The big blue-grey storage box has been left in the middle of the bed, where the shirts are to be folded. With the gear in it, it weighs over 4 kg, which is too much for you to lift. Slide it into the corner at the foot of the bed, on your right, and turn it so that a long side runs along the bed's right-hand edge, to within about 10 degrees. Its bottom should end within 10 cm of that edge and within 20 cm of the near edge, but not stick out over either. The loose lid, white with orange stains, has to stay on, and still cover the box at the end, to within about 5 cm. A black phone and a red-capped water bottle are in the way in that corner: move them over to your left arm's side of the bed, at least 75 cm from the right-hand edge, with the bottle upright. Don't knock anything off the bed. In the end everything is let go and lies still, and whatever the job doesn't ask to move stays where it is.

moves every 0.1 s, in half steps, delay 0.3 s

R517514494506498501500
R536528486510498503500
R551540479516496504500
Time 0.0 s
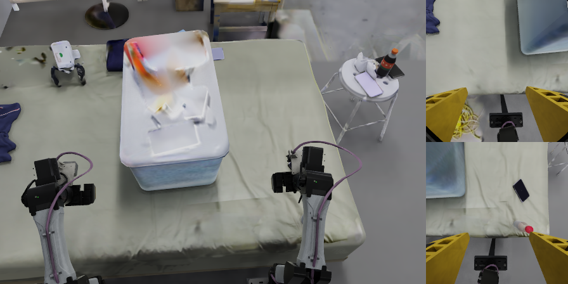C557 R574763384497588548599498510095 L398765369497588547600500506094

R552532483526490505500
R547530491532486503500
R545532495536484502500
R540534498536482500500
R538534498538482500500
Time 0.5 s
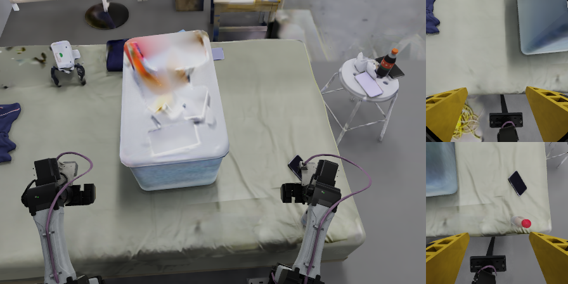C557 R584772377497587549600501505095 L398765369497588547600500506094

R536534498540482498500
R537536496543484497500
R533536493543486497500
R531534493545486495500
R527536493547488495500
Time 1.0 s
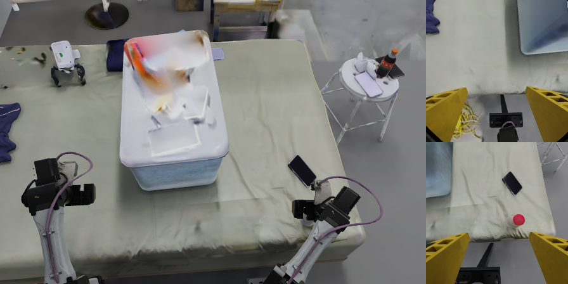C557 R595785371494579561600504504095 L398765369497588547600500506094

R525538491547490493500
R521538488547492491500
R517530490547494489500
R511514495541492488500
R508506499538492488500
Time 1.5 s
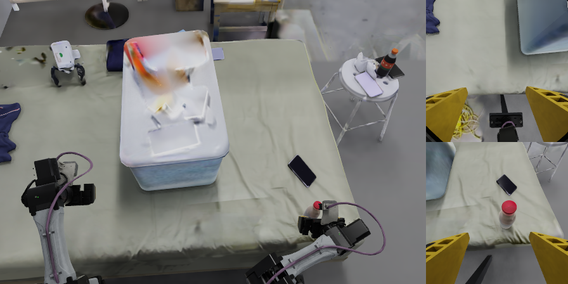C557 R603799365494566575600507502095 L398765369497588547600500506094

R506502499533494490500
R504508496529496493500
R500506498525496495500
R500502500523496496500
R498500500521496496500
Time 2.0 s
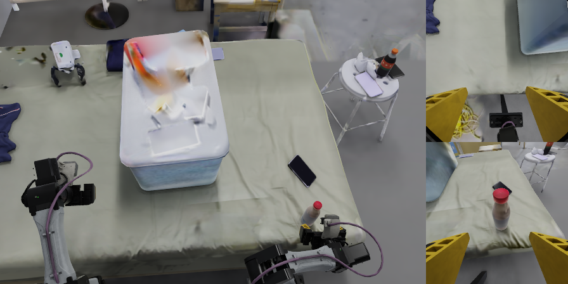C557 R606806361498551586600503500095 L398765369497588547600500506094

R498500500518498498500
R496502500518498498500
R496502498518498500500
R496500500516498500500
R496494502514496500500
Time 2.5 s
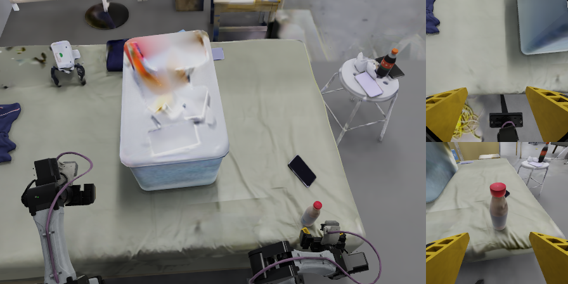C557 R607809360500545589600502499095 L398765369497588547600500506094

R493490505512496499500
R493490505510496501500
R494490503508498501500
R492490503508498503500
R494492503508498503500
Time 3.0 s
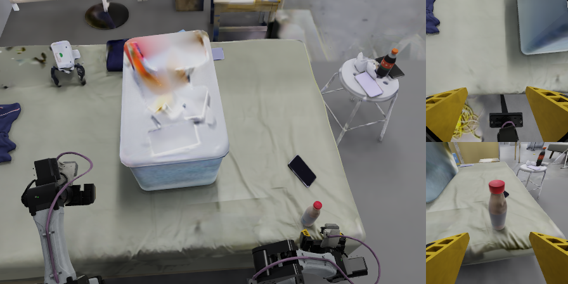C557 R608811359501541591600501499095 L398765369497588547600500506094

R494496501506498503500
R494498501
hold
hold
hold
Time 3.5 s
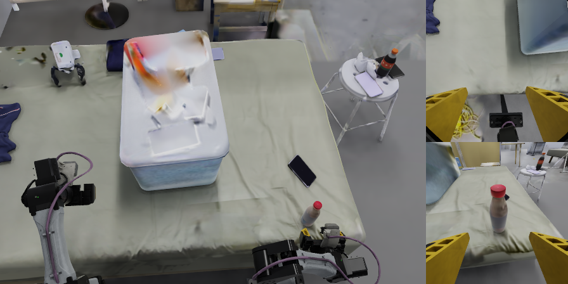C557 R607809360500538593600500500095 L398765369497588547600500506094

hold
R500514520
R501526542
R507538563
R525536571497506494500
R543518553499512490500
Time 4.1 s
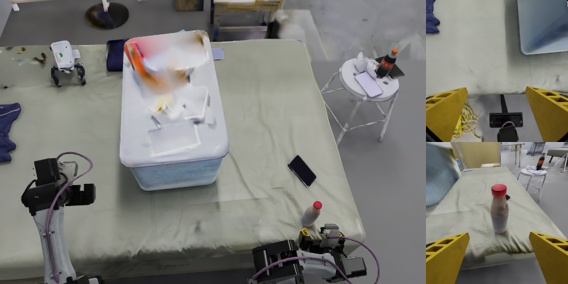C557 R606811361498537593600503501095 L398765369497588547600500506094

R551510550502516486500
R551504548502516484500
R539508548502512484500
R536502538502512484500
R537496532504514484500
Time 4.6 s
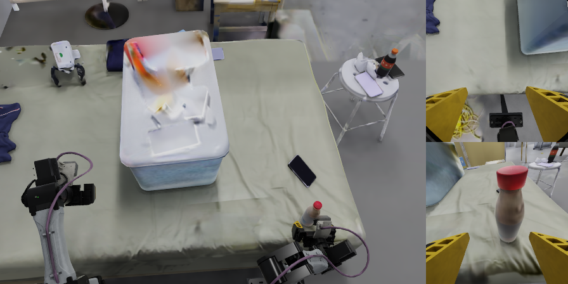C557 R603819371493538592600508504095 L398765369497588547600500506094

R535494532504512484500
R531496531503510486500
R529496527503510488500
R527494525503510486500
R526492521503510486500
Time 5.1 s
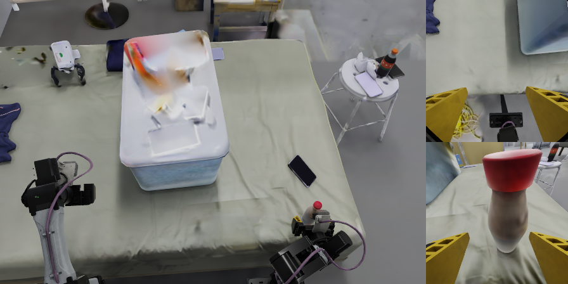C557 R604822377494539592600507503095 L398765369497588547600500506094

R524492521503508488500
R524494523503508488500
R522494518503508488500
R522490516503508488500
R525488511503508488500
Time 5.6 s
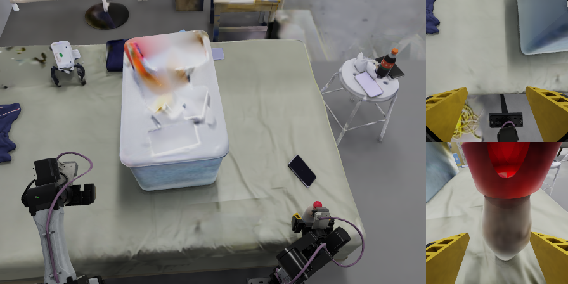C557 R605824380495539592600506502095 L398765369497588547600500506094

R521488510503508490460
R521490508503508490460
R521490508503508490460
R515492508503506492460
R511492507503504492460
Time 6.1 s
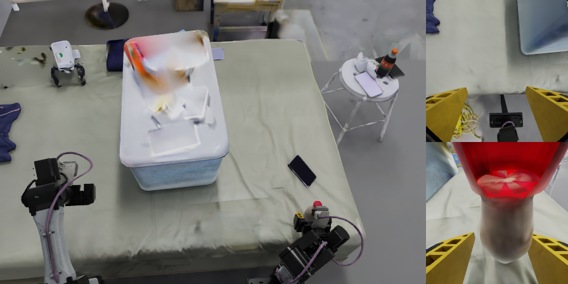C557 R606824381496539592600505502066 L398765369497588547600500506094

R510492505503502492460
R508492503503500494460
R504492502
R504492502
R502494502
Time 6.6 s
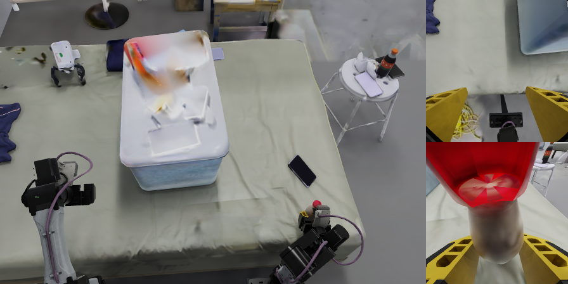C557 R607824382500539592600503499052 L398765369497588547600500506094

R502494502
R502494502
R502494502
R502494502
R500494502
R500494502
R500494502
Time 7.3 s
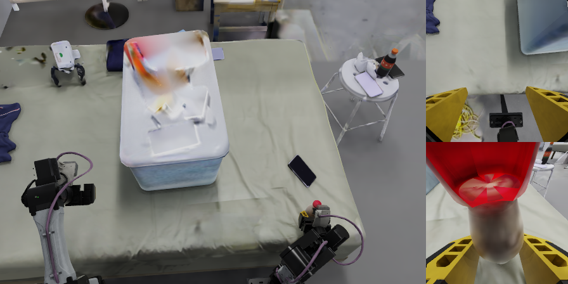C557 R608824382500539592600502499052 L398765369497588547600500506094

R500494504
R500494504
R500494502
R502496502
hold
hold
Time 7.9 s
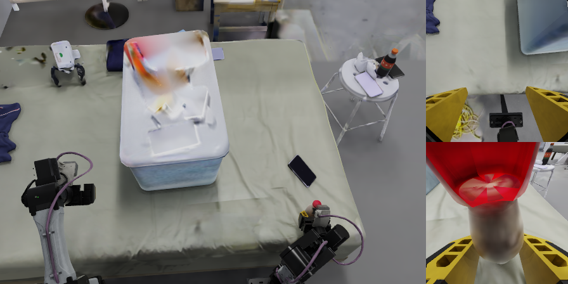C557 R607823382500539592600502499052 L398765369497588547600500506094

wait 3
R485468508500496500490
R470438517500492500490
R447434526498484500490
R428456532496482504490
R421496528487482511490
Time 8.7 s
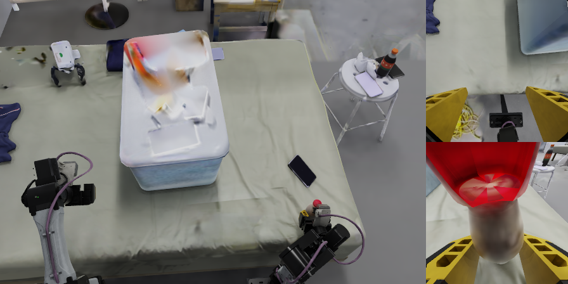C557 R607821383499537593600501501052 L398765369497588547600500506094

R419520521482484514490
R423514520485486510490
R427500522491486505490
R427496520494486501490
R428496518496484500490
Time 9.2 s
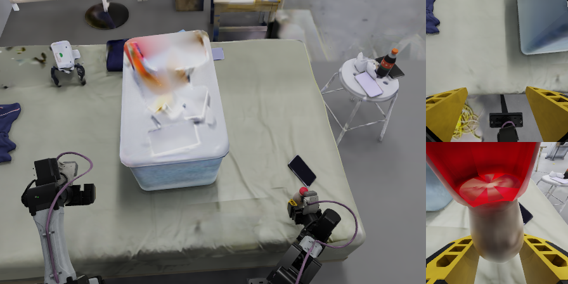C557 R591811391481536591598499520052 L398765369497588547600500506094

R430496519496486500490
R428498516498486500490
R428496516498486498490
R428494516500486498490
R428494516502486496490
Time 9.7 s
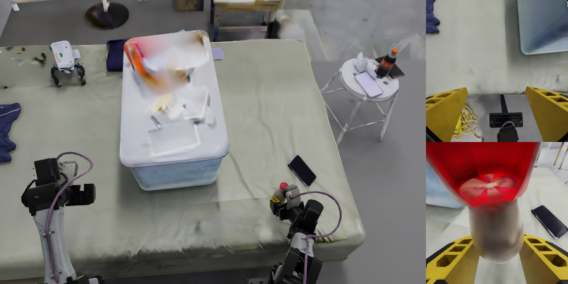C557 R573812394464538585593502538052 L398765369497588547600500506094

R428494516502486496490
R430492517504486496490
R430490517504488498490
R428488516504488498490
R428486516506488499490
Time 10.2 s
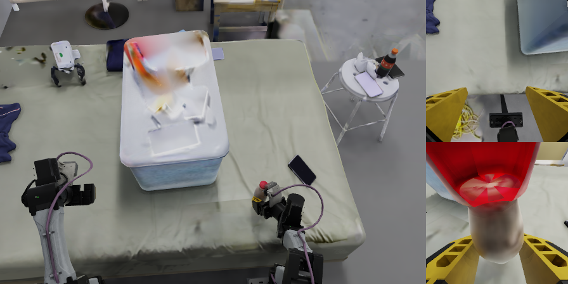C557 R554813395449540576584503554052 L398765369497588547600500506094

R426486514506488499490
R426486512506490499490
R424486512506490499490
R424486510508492499490
R424486510508492499490
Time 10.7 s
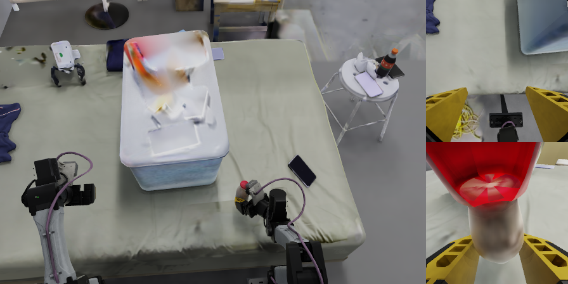C557 R536813394437540566573504568052 L398765369497588547600500506094

R424486510508492499490
R424484510508494501490
R423482510508494501490
R423482508508496501490
R421482506508496501490
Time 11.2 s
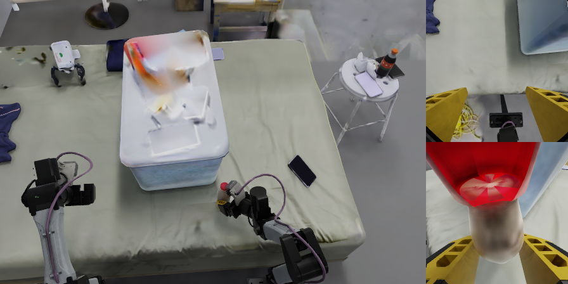C557 R518814392428541556562503578052 L398765369497588547600500506094

R421484506508496503490
R421486504508496503490
R421486504508498503490
R419482501508498503490
R419480501508500503490
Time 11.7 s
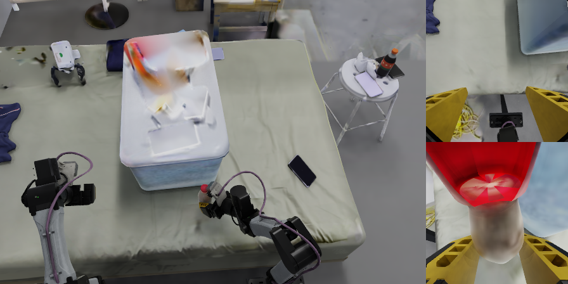C557 R500814389422541546552503585052 L398765369497588547600500506094

R419480501508500503490
R419484501506500503490
R420488499506502503490
R420490497504502502490
R420490495504502502490
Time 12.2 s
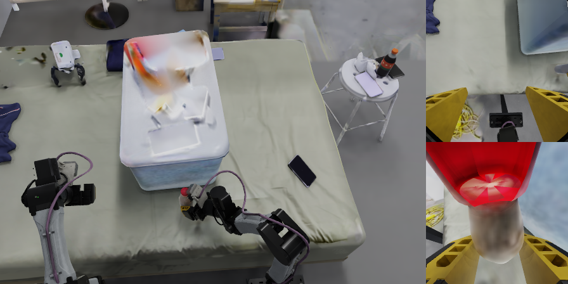C557 R482813385417541538543502590052 L398765369497588547600500506094

R420490495504502502490
R420490493504504500490
R420494491502504500490
R423498490502504498490
R423502490500504498490
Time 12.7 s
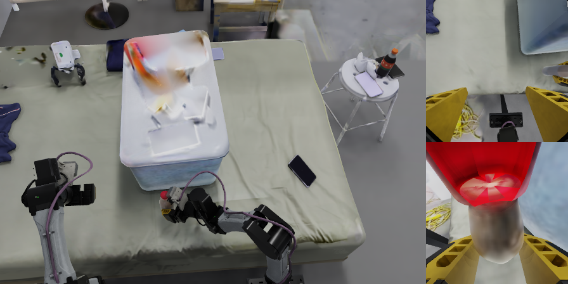C557 R464813381414539532536502593052 L398765369497588547600500506094

R425504490500506496490
R425502488500506498490
R425502486500506498490
R423502486500506498490
R423502488502506496490
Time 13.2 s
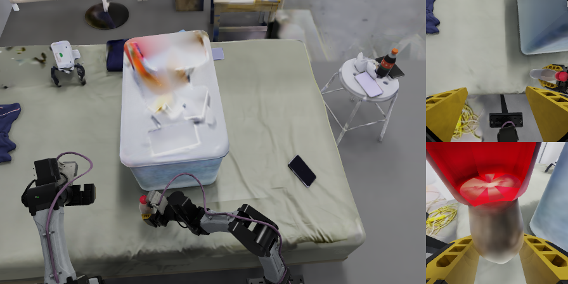C557 R446812376412539527530501595052 L398765369497588547600500506094

R423502486502506496490
R423500486502508496490
R425502484500508496490
R426502482500508496490
R426504482500508496490
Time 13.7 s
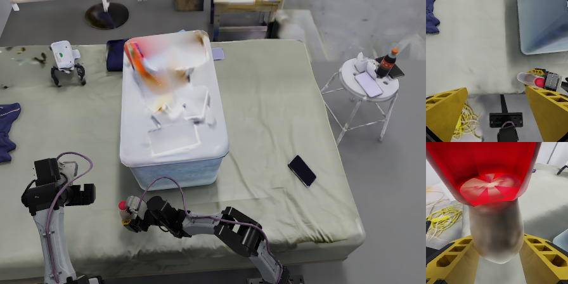C557 R429812370411538523525501597052 L398765369497588547600500506094

R426504482500508496490
R426506480500508496490
R426508480500508496490
R428510478500508496490
R430520478500508496490
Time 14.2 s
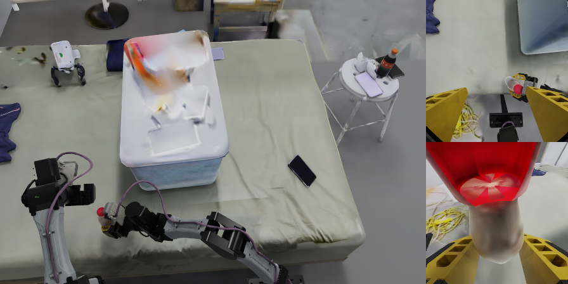C557 R412812364410538520522501598052 L398765369497588547600500506094

R432528477501508494490
R438532479501508494490
R459528488501510494490
R471528493501510494490
R478524500501512494490
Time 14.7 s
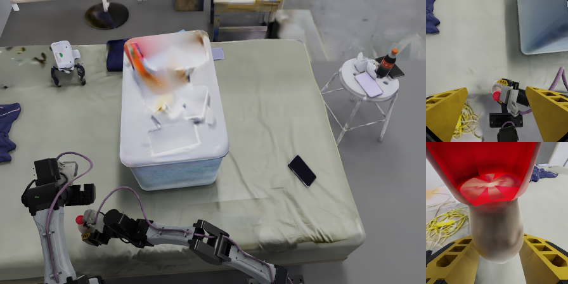C557 R397813358409537517519501598052 L398765369497588547600500506094

R475518503502512498490
R481516504502510498490
R490518503502510498490
R495518506502510498490
R497514506502510500490
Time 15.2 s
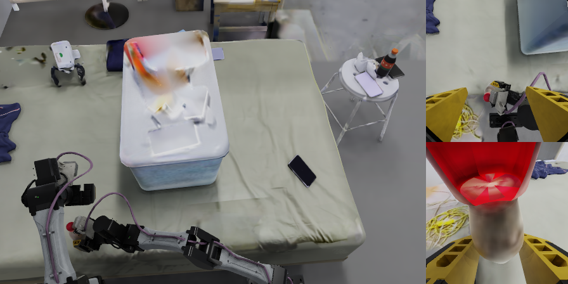C557 R388820353409539515517501598052 L398765369497588547600500506094

R497512508504510500490
R495508508504512502490
R495506508504512502490
R495510510504510502490
R497510510504510502490
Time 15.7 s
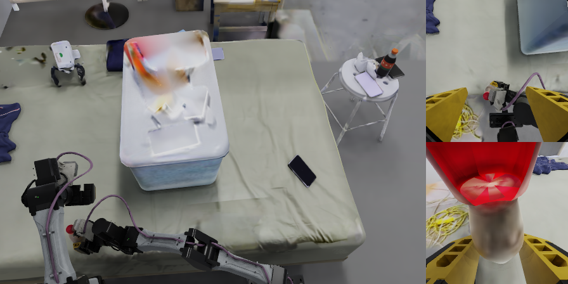C557 R388824353410541515517502599052 L398765369497588547600500506094

R497510508504510502490
R499510508504510502490
R499510508504510502490
R499510508504510500490
R499510508504510500490
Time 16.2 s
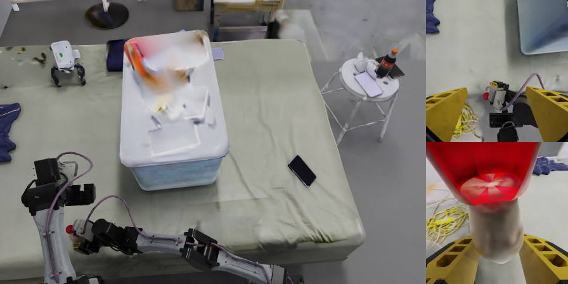C557 R387824353410541515517501598052 L398765369497588547600500506094

R499510508502510500490
R501510506502508500490
R501508506
R504510504
R504510504
R504508502
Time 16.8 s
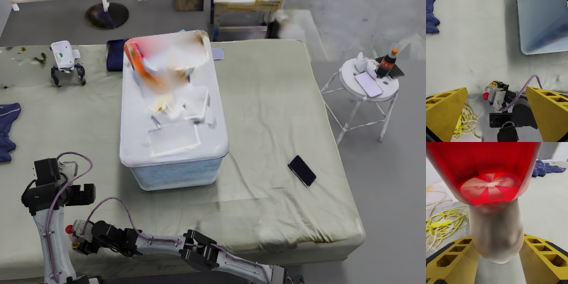C557 R386824353410539519521500598052 L398765369497588547600500506094

R504510500
R504510502
R504508500
R504508500
R504510500
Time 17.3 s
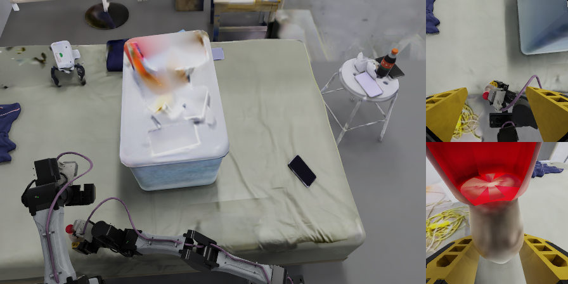C557 R386824354410538521522500598052 L398765369497588547600500506094

R504510500
R504508500
R504508500
R504508498
R504508498
R502508498
R504508498
R504508498
R504508498498498496540
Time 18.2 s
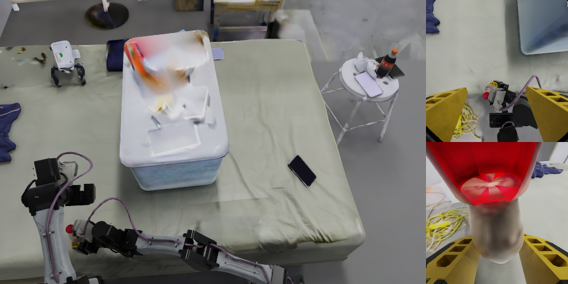C557 R386824354410537521522500598052 L398765369497588547600500506094

R504508498498498496540
R502506498498498496536
R496492498500498500505
R494482499
R492476499501500508500
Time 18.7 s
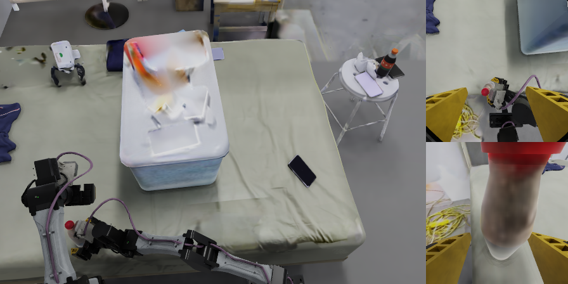C557 R387826353411540520522500598089 L398765369497588547600500506094

R492474501501500508500
R492476501501500508500
R517460496501500508500
R543450489501500506500
R560444486
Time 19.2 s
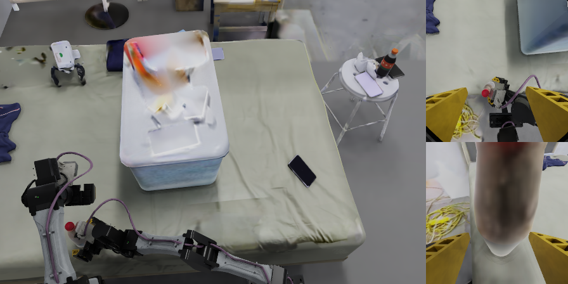C557 R388828353412543520522500598093 L398765369497588547600500506094

R561412491503500512500
R559392494502500518500
R567402493502500514500
R573418498501498508500
R578434506500498502500
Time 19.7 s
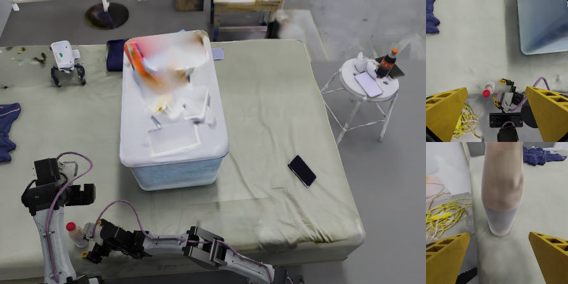C557 R397828351414547520522500598093 L398765369497588547600500506094

R583448515500498498500
R588460524500500496500
R590468524501500494500
R590476522499498492500
R590482522499498490500
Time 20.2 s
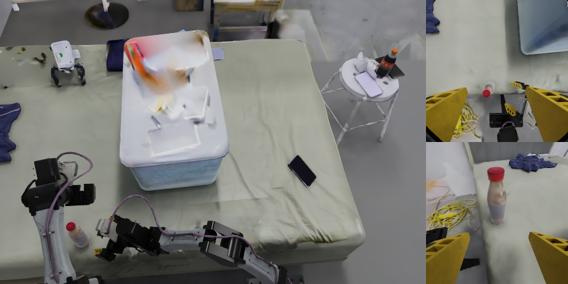C557 R413814351413545519521501598093 L398765369497588547600500506094

R594488522499498488500
R596496520498500486500
R598506521498500486500
R598510521498500486500
R598514523498500486500
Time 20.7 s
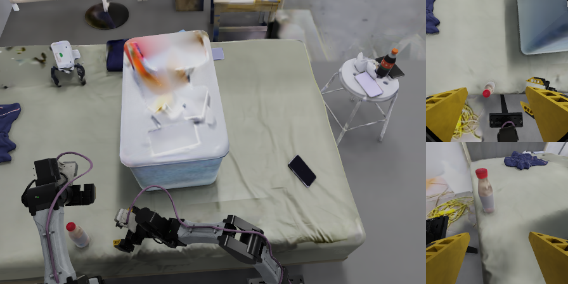C557 R429809357415549519522500597093 L398765369497588547600500506094

R598514523496502485500
R598514523496502485500
R599516519496502485500
R599520519496502485500
R599522519496502485500
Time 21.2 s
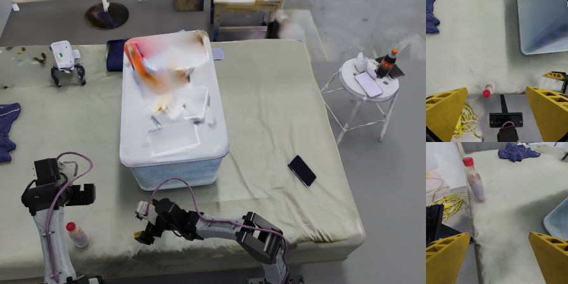C557 R447809364419554521526500597093 L398765369497588547600500506094

R597526516496502485500
R599526517496502485500
R597526514495502487500
R597528514495502487500
R597528514493504487500
